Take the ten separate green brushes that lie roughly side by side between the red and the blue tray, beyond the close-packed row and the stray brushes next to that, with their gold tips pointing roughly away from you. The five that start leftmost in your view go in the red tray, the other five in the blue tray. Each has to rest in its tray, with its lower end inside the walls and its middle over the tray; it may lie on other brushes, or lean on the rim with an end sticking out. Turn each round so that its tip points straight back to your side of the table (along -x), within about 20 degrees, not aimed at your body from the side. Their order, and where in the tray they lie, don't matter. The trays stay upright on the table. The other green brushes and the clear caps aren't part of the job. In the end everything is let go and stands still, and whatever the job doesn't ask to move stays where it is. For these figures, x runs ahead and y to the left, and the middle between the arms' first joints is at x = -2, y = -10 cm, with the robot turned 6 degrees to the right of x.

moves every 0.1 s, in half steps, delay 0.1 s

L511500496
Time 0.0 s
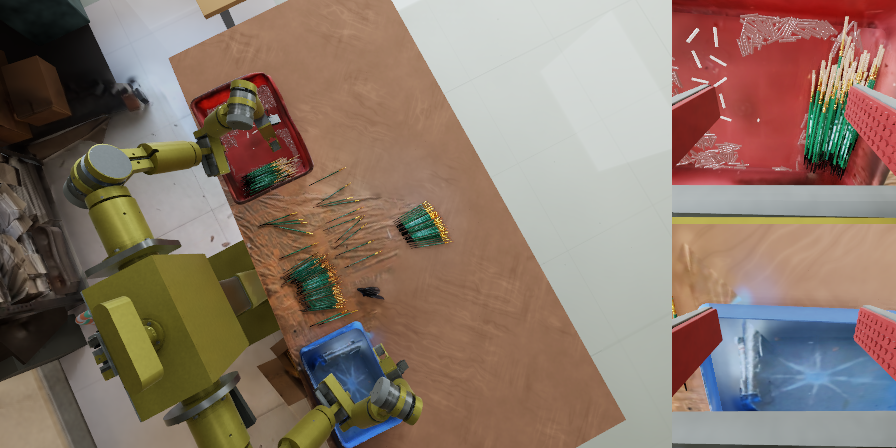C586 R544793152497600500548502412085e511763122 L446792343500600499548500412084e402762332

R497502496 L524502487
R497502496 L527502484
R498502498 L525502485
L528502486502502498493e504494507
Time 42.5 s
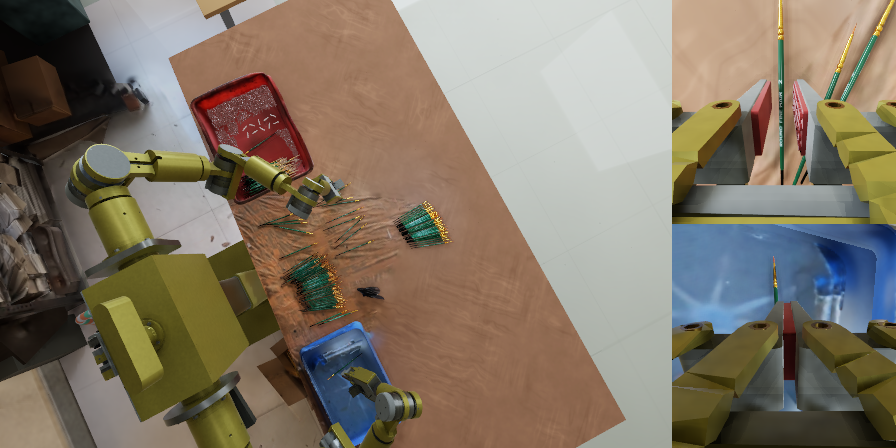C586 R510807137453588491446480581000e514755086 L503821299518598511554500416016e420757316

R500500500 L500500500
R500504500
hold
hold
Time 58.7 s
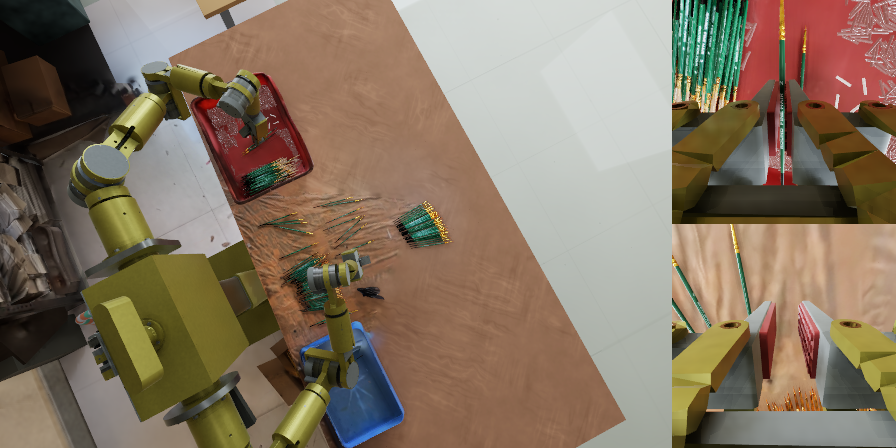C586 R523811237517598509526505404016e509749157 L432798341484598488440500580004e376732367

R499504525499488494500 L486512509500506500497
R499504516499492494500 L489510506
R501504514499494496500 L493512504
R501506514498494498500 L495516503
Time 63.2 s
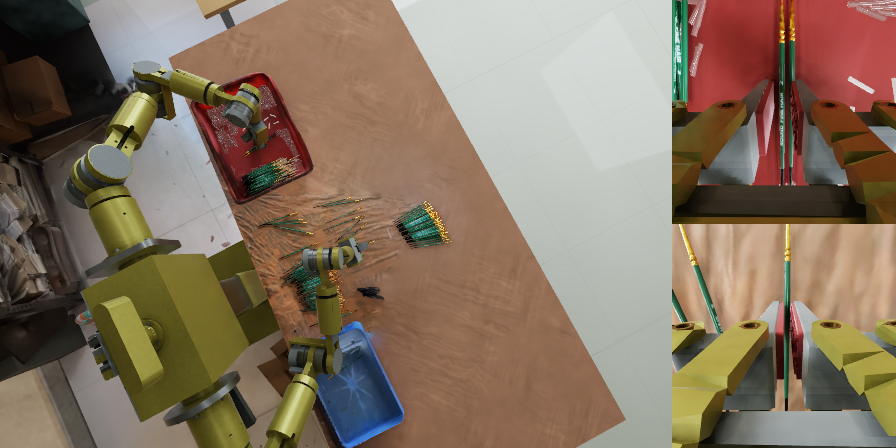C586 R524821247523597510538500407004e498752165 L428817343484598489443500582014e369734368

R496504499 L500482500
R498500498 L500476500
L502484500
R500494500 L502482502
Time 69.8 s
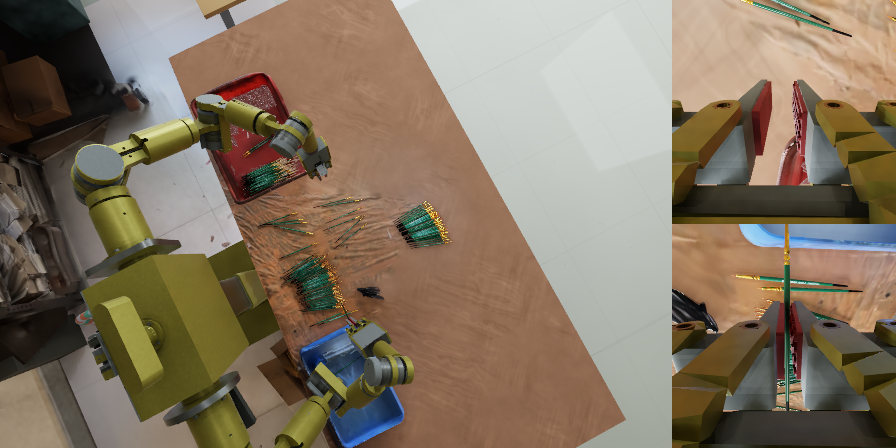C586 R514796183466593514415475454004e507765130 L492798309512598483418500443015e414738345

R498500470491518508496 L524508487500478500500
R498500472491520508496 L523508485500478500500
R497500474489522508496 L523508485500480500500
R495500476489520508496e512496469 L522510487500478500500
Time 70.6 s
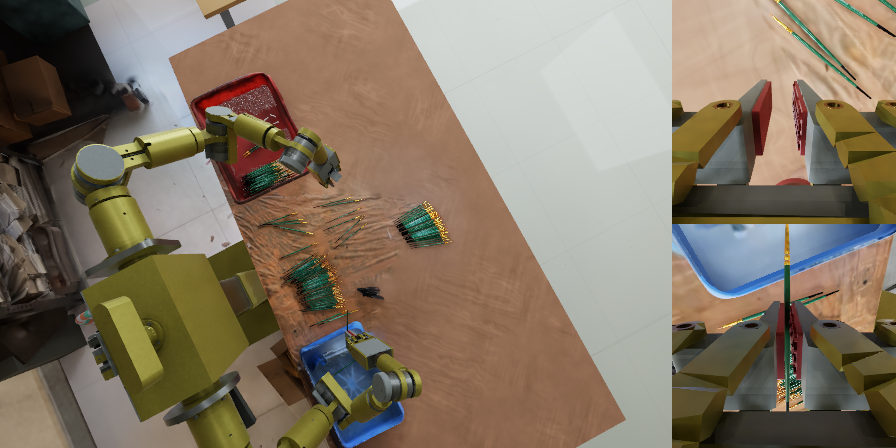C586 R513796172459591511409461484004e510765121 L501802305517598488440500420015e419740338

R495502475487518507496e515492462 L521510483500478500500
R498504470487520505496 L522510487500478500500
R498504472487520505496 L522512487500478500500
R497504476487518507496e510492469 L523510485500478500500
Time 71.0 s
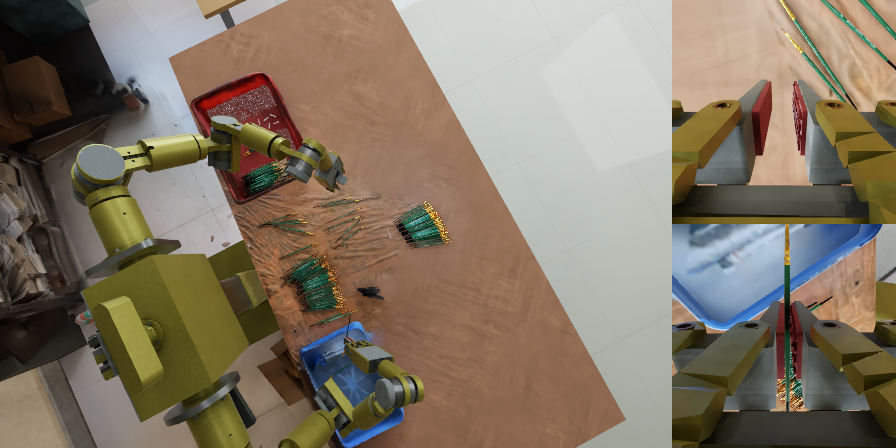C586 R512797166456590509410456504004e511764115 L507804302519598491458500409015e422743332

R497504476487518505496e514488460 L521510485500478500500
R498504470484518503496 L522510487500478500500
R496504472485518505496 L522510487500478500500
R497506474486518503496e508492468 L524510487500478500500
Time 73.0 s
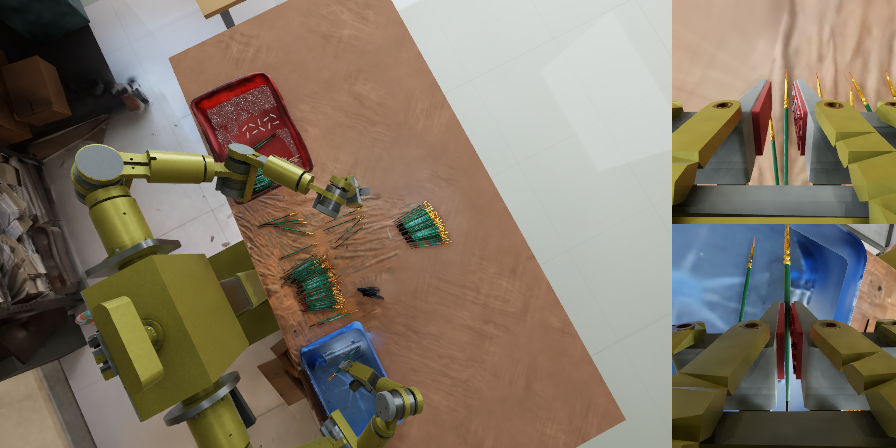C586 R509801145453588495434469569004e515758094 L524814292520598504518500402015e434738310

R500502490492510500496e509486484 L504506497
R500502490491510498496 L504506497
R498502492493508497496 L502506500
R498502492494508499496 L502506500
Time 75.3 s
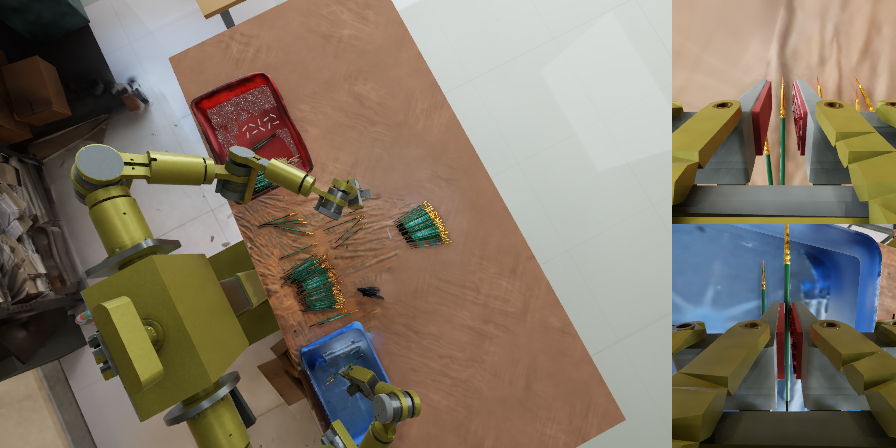C586 R508803139453588491445479581004e515755088 L526819292521598504518500402015e435739308

R500524500 L499508496500500500494
R500524500 L498506498
R498524498 L494504499
R498524498 L492502500
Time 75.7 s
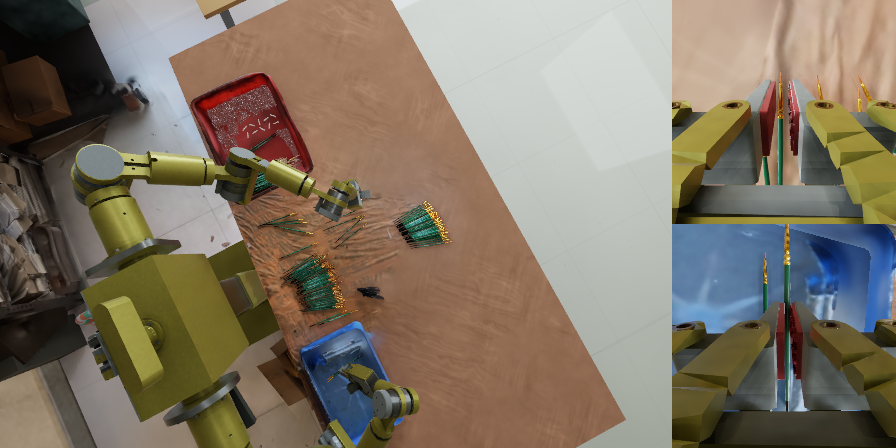C586 R508807139453588491445479581004e514757087 L525821291521598504518500402009e434740308

R500524500 L485500497
R500524500 L479500496
R500520500 L475502497
R498514500 L475502497
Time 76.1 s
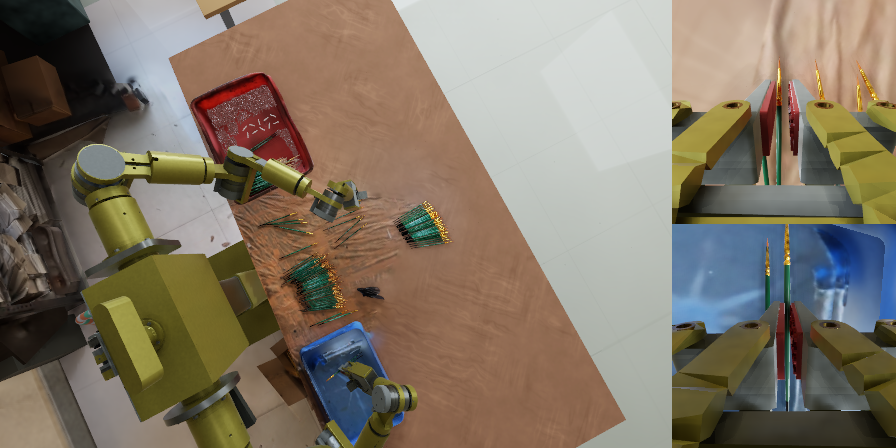C586 R508813139453588491446479581004e512758087 L522820290521598504518500402009e432743310

R498506500500500500514 L475502497
R500502500500500500514 L477500497
R500500500500500500513 L485502497
R500496500 L485502497
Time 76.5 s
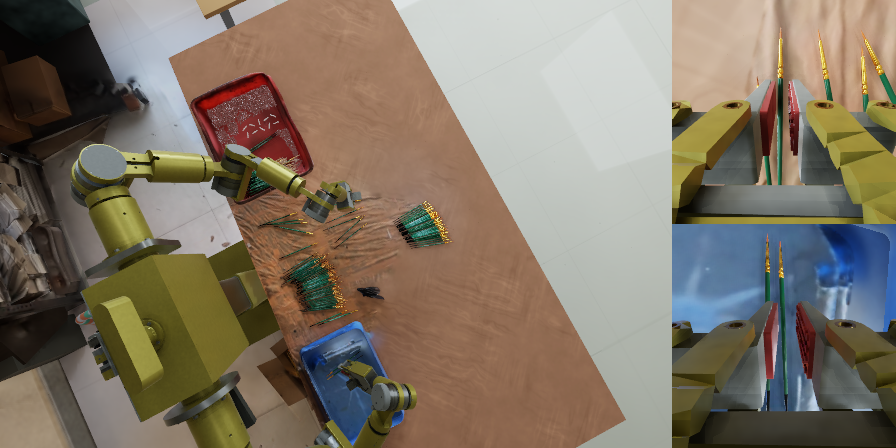C586 R508813139453588491446479581014e512759087 L517820290521598504518500402009e429747313

R500492500 L483500497
R500494500 L485500499
R500490500 L489502498
R500486500 L491500498e491516494
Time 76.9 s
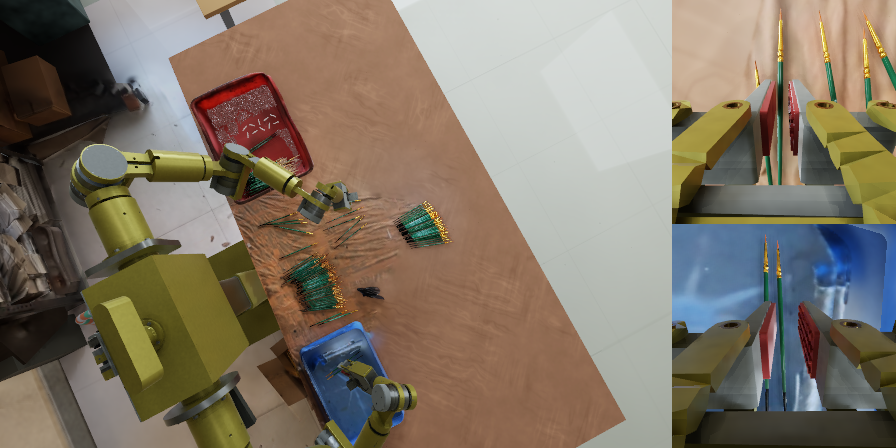C586 R508813139453588491446479581016e512759087 L515820289521598504518500402009e427749314

R502488500 L492500500e492516491
R502490500 L493502497
R500490500
R500490502
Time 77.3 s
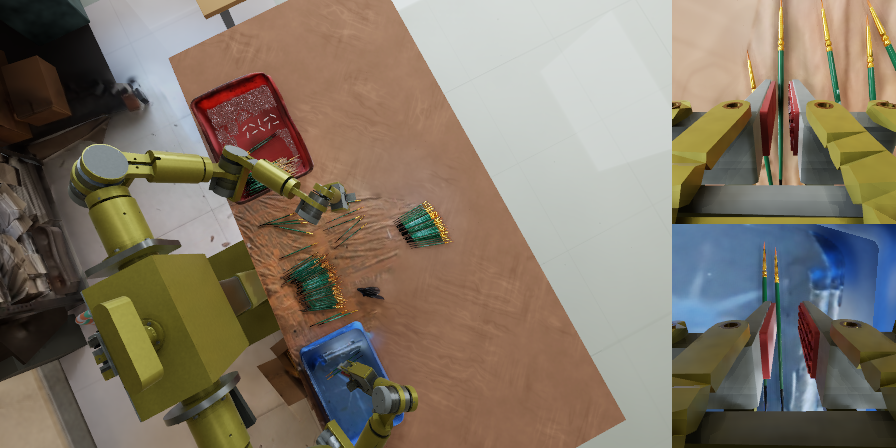C586 R508810139453588492446479581016e513758087 L513821289521598504518501402009e426751313

R500492500
R500492500
R500492500
R500494500
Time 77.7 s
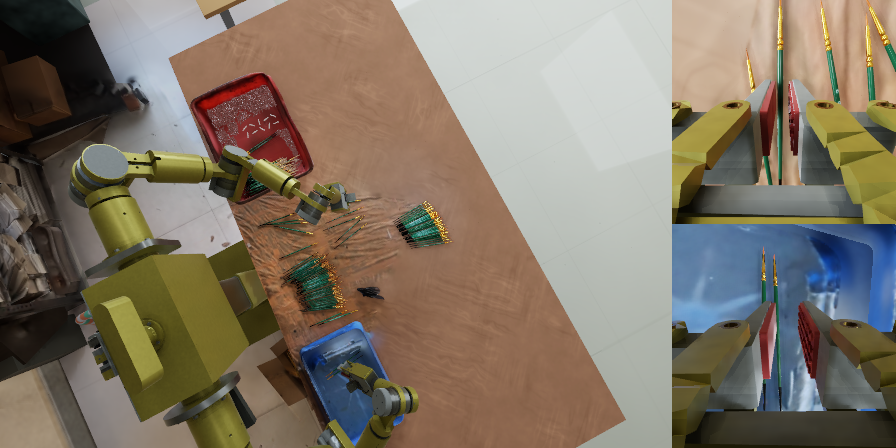C586 R508808139453588492446479581016e513757087 L513821289521598504518500402009e426751313

R500496500
R500496500
R500496502e507490494
R500494502e507490494
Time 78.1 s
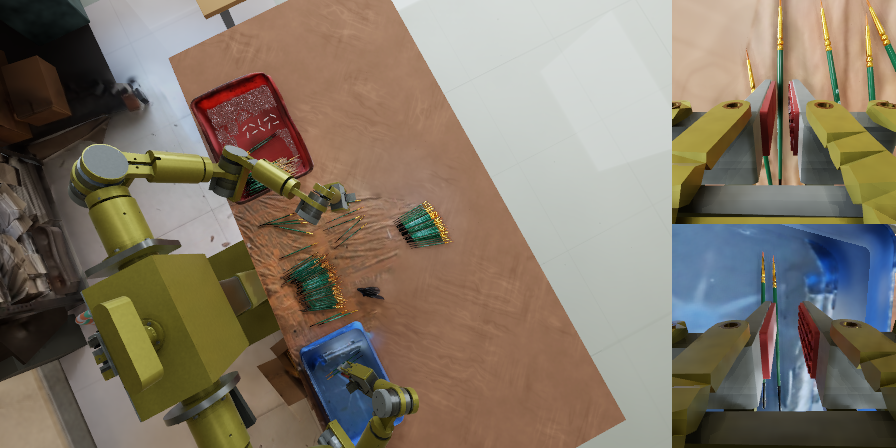C586 R508807139453588491446479581016e514757087 L513821289521598504518500402009e426751313

R502494498
R502496500
R500496500
R500496500
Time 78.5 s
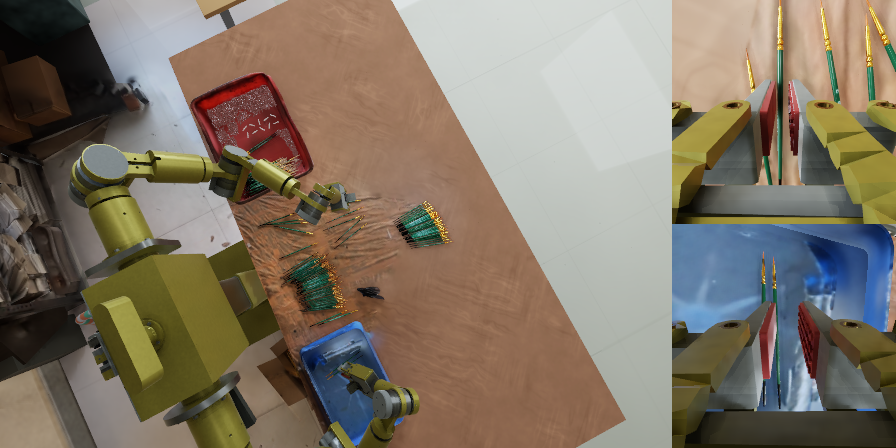C586 R508806139453588492446479581016e515756087 L513821289521598504518500402009e426751313

R500494500
R500494500
R500496502
R500496500
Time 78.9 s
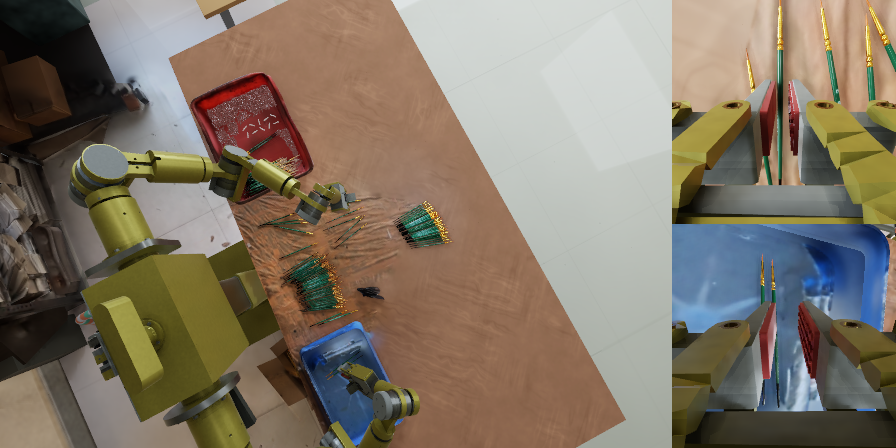C586 R508805139453588492446479581016e515755087 L513821289521598504518500402009e426751313

R500498500
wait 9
L500502500
hold
L500502500
L500502500500500500491
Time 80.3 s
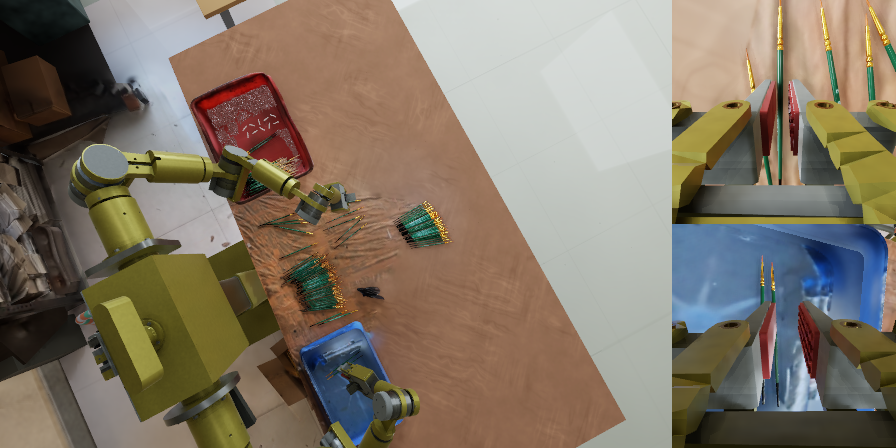C586 R508805139453588492446479581016e515755087 L513821289521598504518501402009e426751313

L500500500500500500491
hold
hold
hold
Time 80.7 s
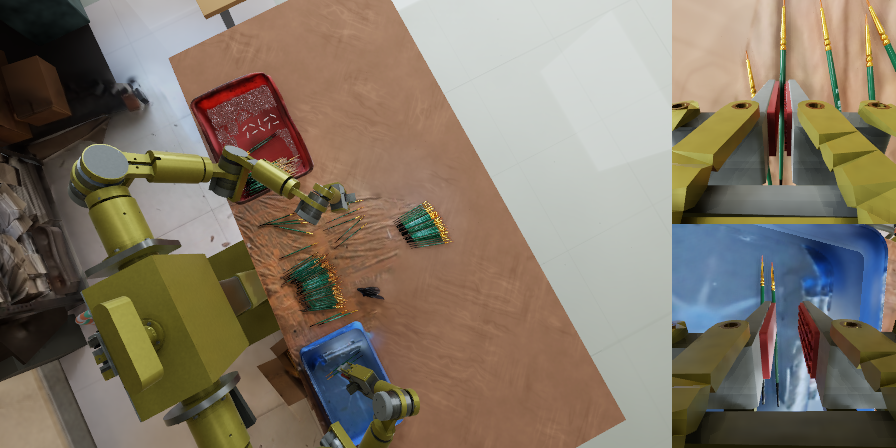C586 R508805139453588492446479581016e515755087 L513821289521598504518500402004e426751313

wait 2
L500492500
L500486500
L502480500
L502474500
L500472500
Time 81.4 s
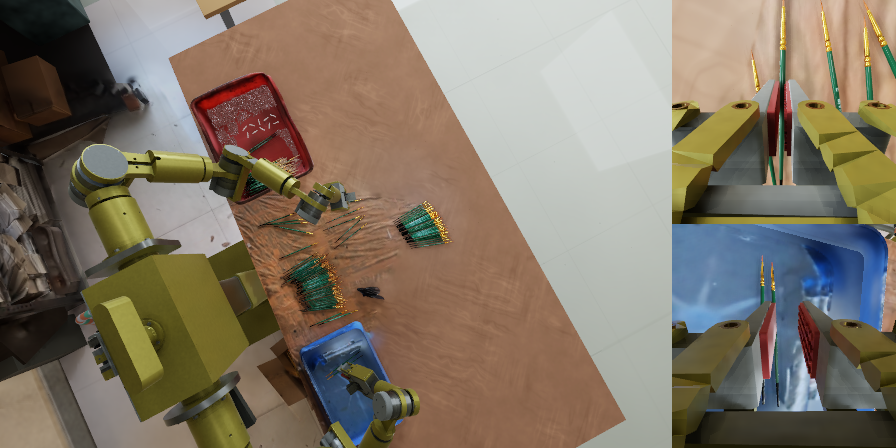C586 R508805139453588492446479581016e515755087 L513818290520598505518501402004e427750313

L500470500
L502470500
L502472500
L502484500
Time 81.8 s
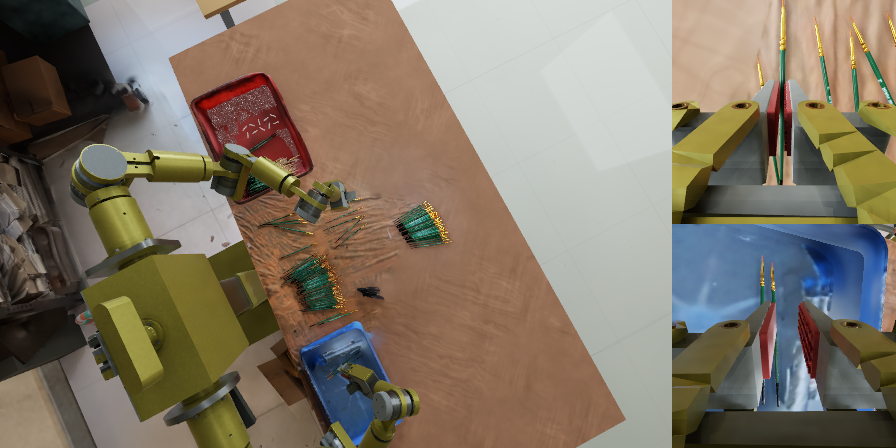C586 R508805139453588492446479581016e515755087 L513812289520598505518501402004e428748313

L502494500
hold
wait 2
R502500512504494501500 L493494504500504500497
R503500524508490500500 L484488510500510500497
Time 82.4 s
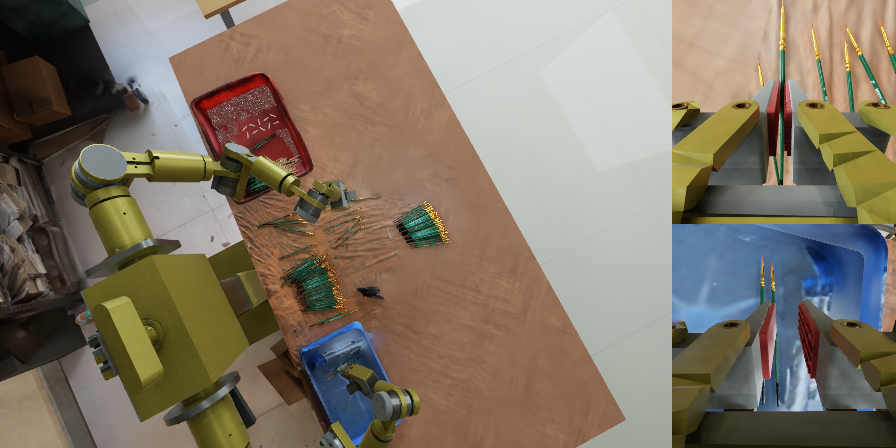C586 R508805140453588492445478581016e515755087 L513810289521598504517501402004e428747314

R502500528515482503500 L482488512500520500497
R502502528521474504500 L482488512500528500497
R502500528523472503500 L482486512500528500497
R502500528523472503500 L484486511500528500497
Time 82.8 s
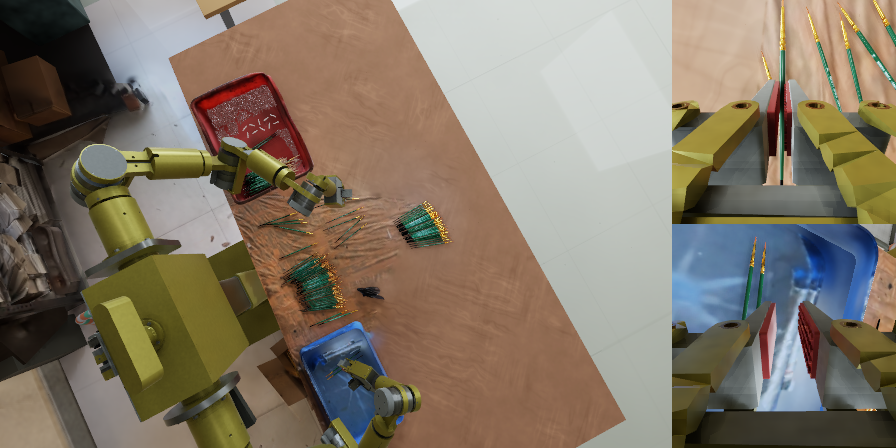C586 R508805145453588495433468568016e516756090 L509808291521598501501500400004e426748319

R502500530521478502500 L484486511500526500497
R502500528517482503500 L482486514500520500497
R502500528516482501500 L482486512500518500497
R502500528516484501500 L482488512500520500497e488508511
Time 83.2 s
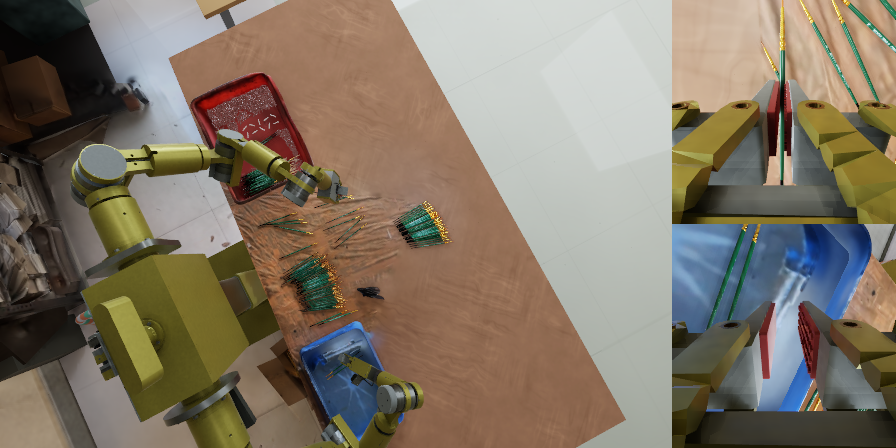C586 R509805151451587500424458550016e516756092 L505805293521598497483500401003e423747324

R502502528516482501500 L482486512500520500497e488508511
R502502528516482501500 L484488510498518500497
R502500528516482499500 L484488511500520500497
R502500528516482497500 L482488512500520500497
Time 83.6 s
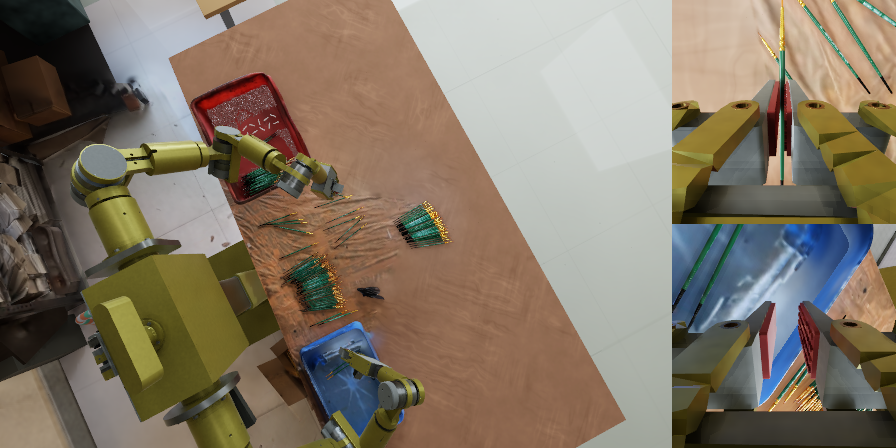C586 R509805158451587505418452531016e516757095 L501802296520598493466500406003e421748328

R502500528516484499500 L482486512500518500497
R502500528516484499500 L482488514500518500497
R504500528518482496500 L480490514500520500497
R502500528517482494500 L480492512500520500497
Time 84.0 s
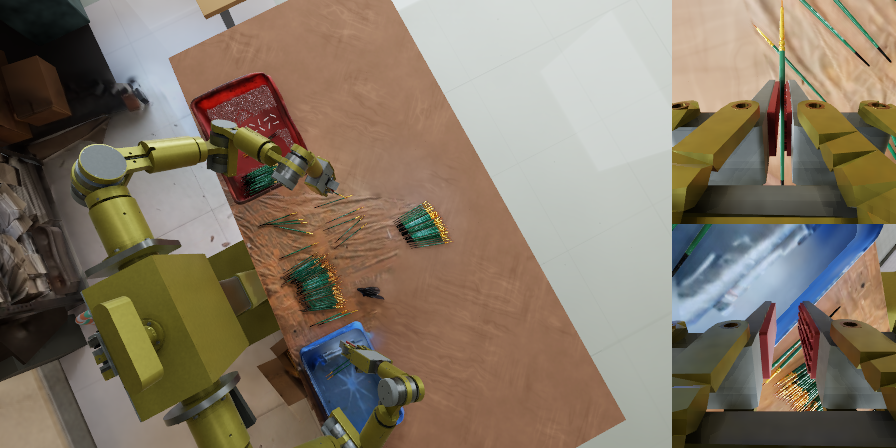C586 R510805163452587509414451516016e517757097 L498800298518598491454500411003e419747332

R502502528515482495500 L480494512500520500497
R502502528515482495500 L480494514500520500497
R502500528515482495500 L480494514500518500497
R502500528513482493500 L478496513500518500497
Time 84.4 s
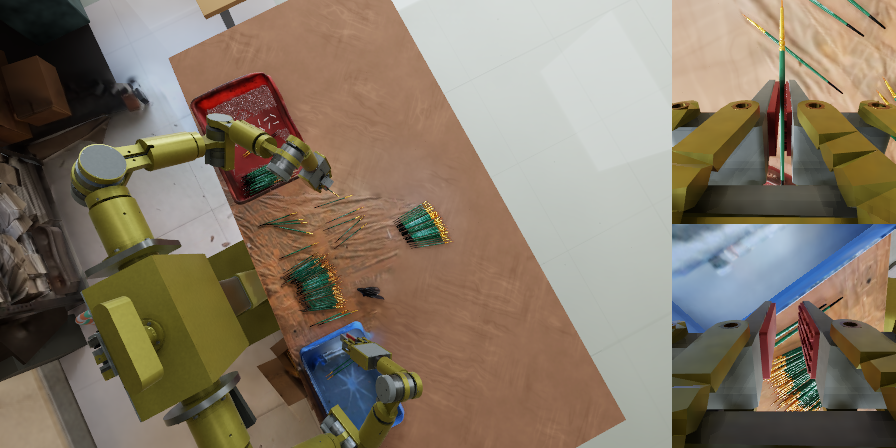C586 R510805169454588513411454498016e516758099 L493798300517598488441500419003e416746336

R502500528513482493500 L478498513500520500497
R502500528515480493500 L479498515500520500497
R502500528513480493500 L480498514500518500497
R502500528513482493500 L479500515500518500497
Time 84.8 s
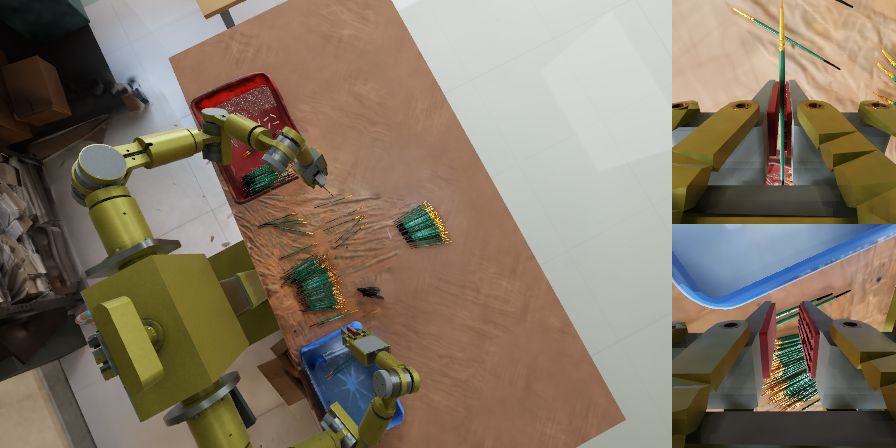C586 R511805175456589515411459481016e517758101 L489797303515598485430500429003e413745340

R502500528513482493500 L478500513500520500497
R502502528513480491500 L478500513500520500497
R502500530513480491500 L479500515500520500497
R501500526511480492500 L479500515500518500497
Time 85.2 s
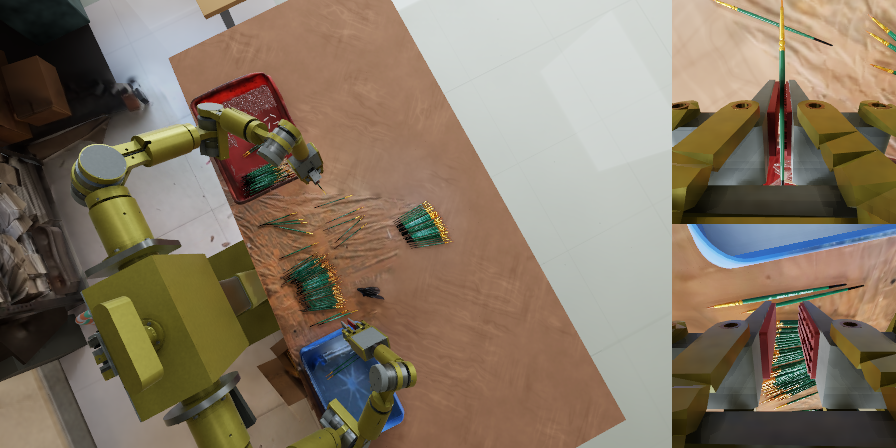C586 R511806181459590518412467464016e517758104 L484797305513598483420500440003e410744344

R503500526511480492500 L478500513500518500497e486504509
R504502528511480492500 L478500513500520500497
R502502528511480492500 L480502512500520500497
R502500528511480492500 L479502515500520500497
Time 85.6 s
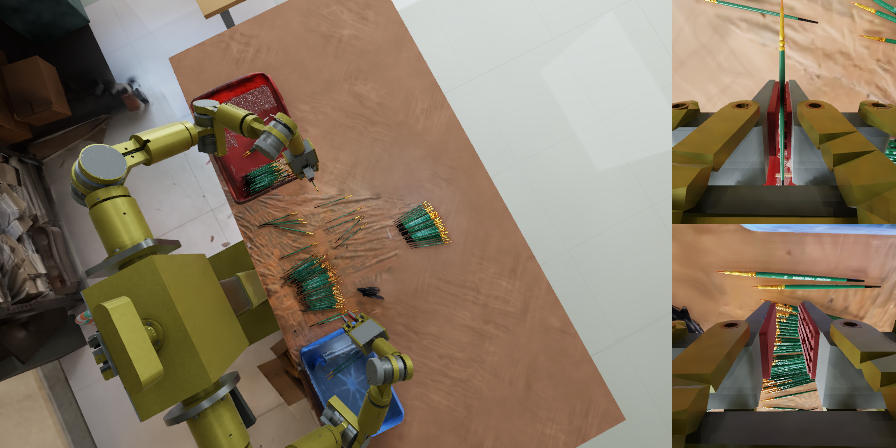C586 R512806187462591519417476449016e518757108 L480797308510598482412500453003e407744346

R502500528511480492500 L478500513500518500497
R502500528508480490500 L478500513500518500497
R502500528508480490500 L479500515500520500497
R502500528510478490500 L479500515500520500497
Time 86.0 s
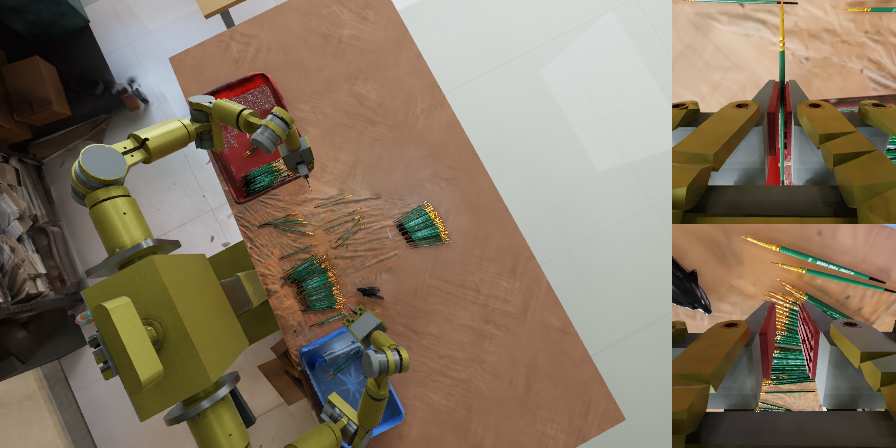C586 R513806193465592520425486435016e519757111 L475797311507598480406500467003e404743349

R502500528508480490500 L478500513500518500497
R502500528508480490500 L478500513500518500497
R502500528508478490500 L479500515500520500497
R502502528506480491500 L479500515500520500497
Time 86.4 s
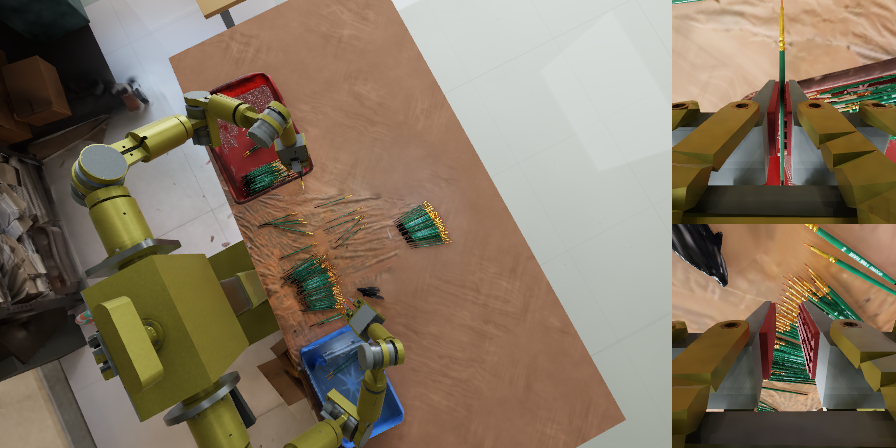C586 R513806199469593521436496423016e520756115 L471797313504598479402500481003e402742352

R502500528506480491500 L478500513500518500497
R502500528508478488500 L478500513500520500497
R502500528508480488500 L480502514500520500497
R501500526506480489500 L480502514500518500497
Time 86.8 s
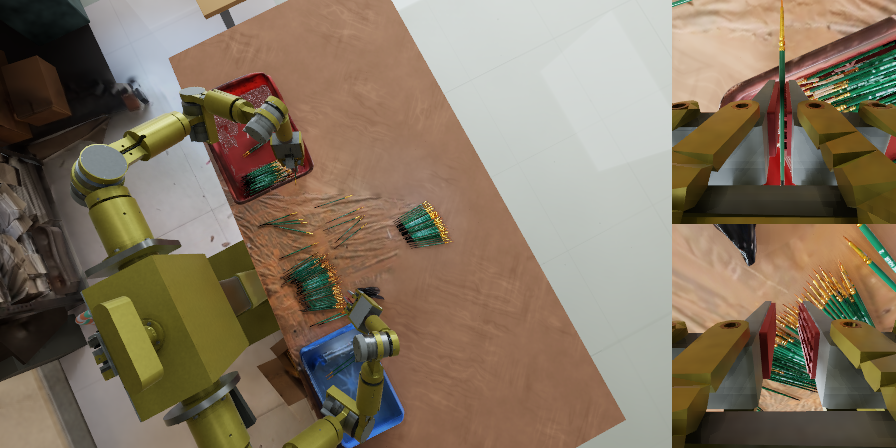C586 R514806205473594522449505414016e520754119 L466797316501598479400501497003e399741354

R502500528506478489500 L478500513500518500497
R502502528506480489500 L478500513500520500497
R504500528506480489500 L478500513500520500497
R502500528505480487500 L478500513502518502497
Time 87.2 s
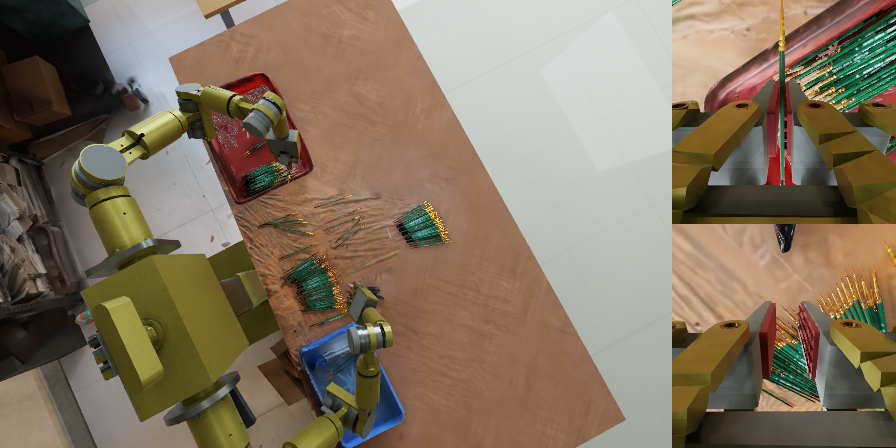C586 R514806211478595522463513408016e521753123 L462797319498598479401501511003e397740356

R502500528503480487500e492502528 L478500513502520500497
R502500528503480487500e490504531 L478500513500520500497
R500500531503480487500 L479500515500518500497
R502502528503480487500 L479500515500520500497
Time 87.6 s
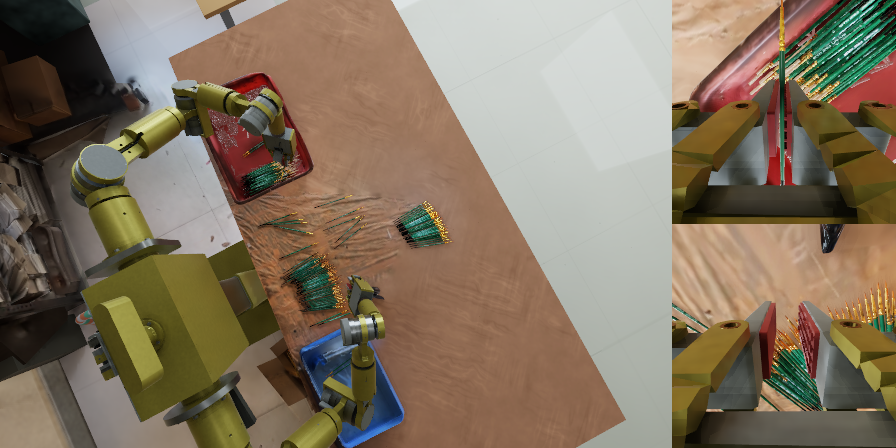C586 R515807217484596522479519404016e520753129 L457797321496598480403501526003e394739358

R502502528503480487500 L478500513500520500497
R501500526503480485500e484510532 L478500513500518500497
R502500528501480485500e477514535 L479500515500520500497
R498502531501482487500 L479502515500518500497
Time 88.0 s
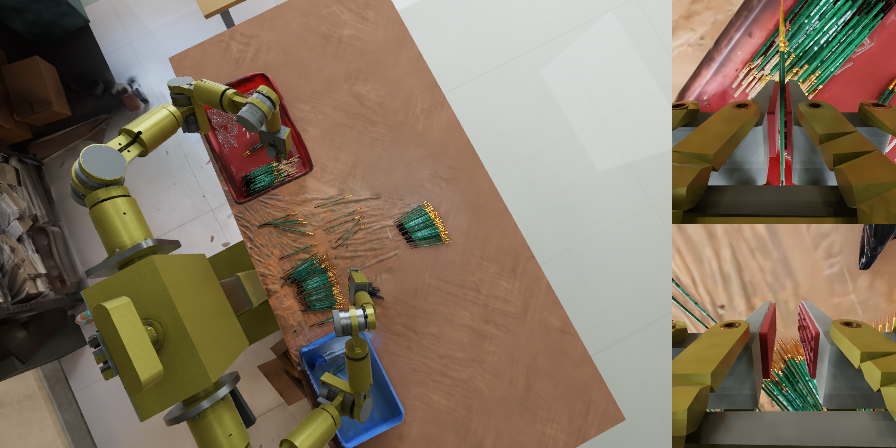C586 R516807223491597523496523403016e519752134 L453797324493598481408501540003e392738360

R502502528501484487500 L478502513500514502497
R501502526500486490500 L478500513500514502497
R502502528500486490500e474512534 L480500512500516500497
R502504528500484488500e469518537 L478500513500514500497
